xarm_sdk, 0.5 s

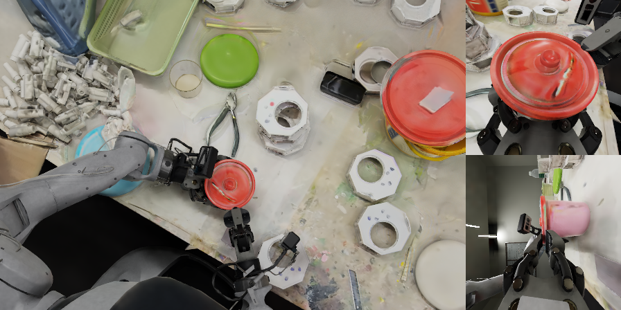R 300 59 96, 67 74 -4, -3 -3 -100, 5. L 342 108 41, 35 -88 -31, -91 -40 9, 98. Camera 236 20 1167, 15 11 -98, 59 -81 0
right.set_servo_cartesian([300.3, 59.4, 95.9, -92.4, -0.2, -42.3])
right.set_gripper_position(36)
left.set_servo_cartesian([342.1, 108.4, 41.4, 163.0, -71.1, -50.3])
left.set_gripper_position(693)

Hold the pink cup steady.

right.set_servo_cartesian([298.0, 61.8, 116.5, -95.3, 0.1, -42.0])
right.set_gripper_position(0)
left.set_servo_cartesian([344.8, 109.7, 41.4, 164.0, -71.1, -50.7])
left.set_gripper_position(407)
